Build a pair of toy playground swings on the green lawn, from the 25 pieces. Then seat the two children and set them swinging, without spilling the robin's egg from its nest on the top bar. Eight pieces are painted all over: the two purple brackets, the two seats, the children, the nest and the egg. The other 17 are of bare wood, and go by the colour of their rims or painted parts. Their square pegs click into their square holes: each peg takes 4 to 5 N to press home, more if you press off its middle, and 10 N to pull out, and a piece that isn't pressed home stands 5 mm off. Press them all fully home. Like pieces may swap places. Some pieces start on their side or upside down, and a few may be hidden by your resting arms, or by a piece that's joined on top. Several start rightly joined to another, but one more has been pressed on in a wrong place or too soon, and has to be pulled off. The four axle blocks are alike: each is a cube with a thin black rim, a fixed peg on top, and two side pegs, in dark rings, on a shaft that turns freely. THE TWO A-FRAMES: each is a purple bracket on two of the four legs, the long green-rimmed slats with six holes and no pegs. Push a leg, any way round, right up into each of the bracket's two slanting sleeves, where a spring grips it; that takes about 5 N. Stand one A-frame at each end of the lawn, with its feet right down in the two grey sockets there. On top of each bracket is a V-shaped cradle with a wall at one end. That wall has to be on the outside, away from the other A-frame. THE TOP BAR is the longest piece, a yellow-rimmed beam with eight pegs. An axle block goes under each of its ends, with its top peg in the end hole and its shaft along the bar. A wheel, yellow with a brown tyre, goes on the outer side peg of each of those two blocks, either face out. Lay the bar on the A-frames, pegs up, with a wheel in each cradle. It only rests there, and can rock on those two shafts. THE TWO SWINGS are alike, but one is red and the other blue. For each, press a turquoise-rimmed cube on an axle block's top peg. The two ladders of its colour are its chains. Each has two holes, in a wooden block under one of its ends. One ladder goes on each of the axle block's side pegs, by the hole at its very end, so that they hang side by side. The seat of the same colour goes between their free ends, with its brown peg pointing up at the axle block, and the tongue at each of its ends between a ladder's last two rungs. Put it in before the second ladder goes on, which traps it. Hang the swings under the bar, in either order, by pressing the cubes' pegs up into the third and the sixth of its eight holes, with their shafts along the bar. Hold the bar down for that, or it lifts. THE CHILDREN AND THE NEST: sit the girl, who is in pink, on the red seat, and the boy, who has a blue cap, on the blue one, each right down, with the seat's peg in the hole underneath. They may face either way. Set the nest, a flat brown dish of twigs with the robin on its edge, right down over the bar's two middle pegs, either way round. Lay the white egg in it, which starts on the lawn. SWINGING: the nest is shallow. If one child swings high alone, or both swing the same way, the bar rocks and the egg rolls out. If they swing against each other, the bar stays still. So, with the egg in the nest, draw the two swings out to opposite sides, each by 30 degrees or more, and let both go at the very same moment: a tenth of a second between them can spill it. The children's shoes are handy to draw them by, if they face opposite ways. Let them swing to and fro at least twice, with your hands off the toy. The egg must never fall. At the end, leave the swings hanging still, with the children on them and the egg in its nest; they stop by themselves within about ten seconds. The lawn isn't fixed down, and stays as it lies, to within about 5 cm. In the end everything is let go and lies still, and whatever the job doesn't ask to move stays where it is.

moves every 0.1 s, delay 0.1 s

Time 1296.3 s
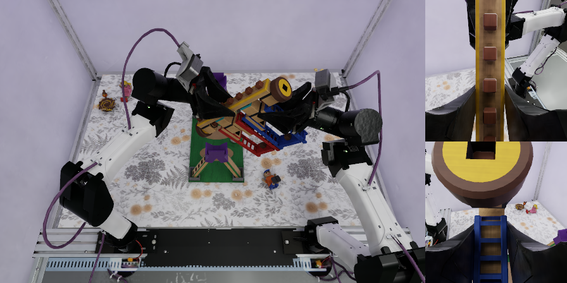C560 R525629346406477524525498597032 L510633349595486473473501404031

R500525521483505500490 L502494480507507499490
R500525521483505500490 L502494480507507499490
R500525521483505500490 L502494480507507499490
R500525521483505500490 L502494480507507499490
R500525521483505500490 L502494480507507499490
R500525521483505500490 L502494480507507499490
R500525521483505500490 L502494480507507499490
R500525521483505500490 L502494480507507499490
R499525520483505499490 L502494480507507499490
R499524519483505498490 L502494480507507499490
R500524520482505498490 L502494480507507499490
R501524521482506497490 L502493480507507499490
R501523520482505497490 L502493480507507499490
R502523520483505496490 L502493479507507499490
R502523520483505496490 L502493479507507499490
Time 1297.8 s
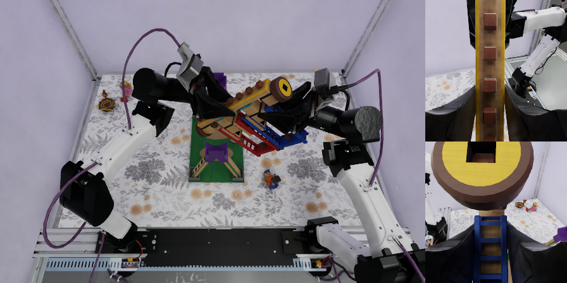C560 R525629346406479525526499597032 L511633349595486474473500404031

R502523520483505496490 L502493479508507499490
R502524519484505496490 L501493479508507499490
R502524519485505497490 L501493479507508500490
R502524519486505498490 L501493478508508499490
R502524518486504498490 L501493478508508499490
